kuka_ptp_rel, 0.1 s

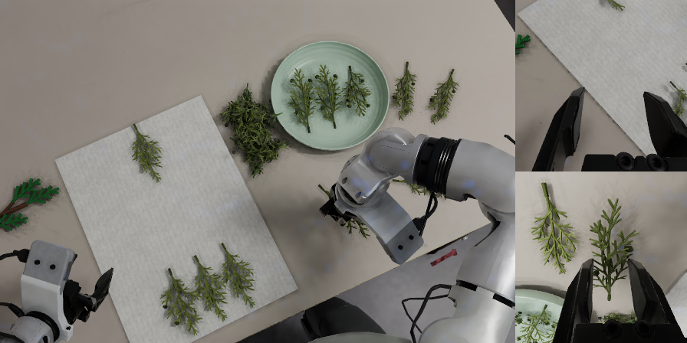R joints -83 -62 93 -4 -30 -58 48, 233 -145 50, 0 1 -100, -35 94 0, 29. L joints -81 103 -114 -7 -78 0 -30, 283 229 88, 55 -49 -67, -66 -75 1, 51. Camera 89 54 926, 27 -11 -96, -36 -93 0

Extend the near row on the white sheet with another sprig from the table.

R: PTP_REL {A1 -0.03, A2 2.42, A3 0.30, A4 -1.37, A5 2.89, A6 4.88, A7 2.62}
R: GRIP(0.0)
L: GRIP(52.2)
